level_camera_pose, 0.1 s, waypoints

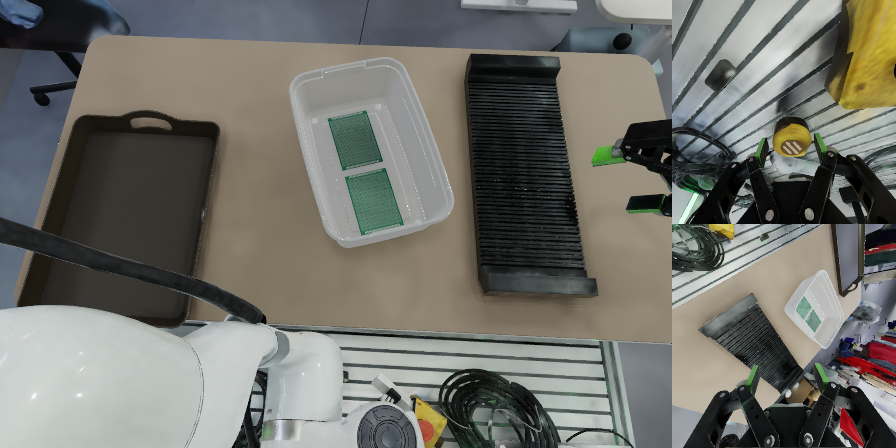R 343 481 230, -47 83 29, -71 -55 44, 83. L 17 845 -122, -12 98 -18, 85 1 -53, 77. Camera 741, 0 94 34, 100 0 0
R586620308453583529429445544083 L504711220488598482585501447077

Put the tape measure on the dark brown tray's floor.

R586620308454584529429446544083 L504714219489598482585500447077
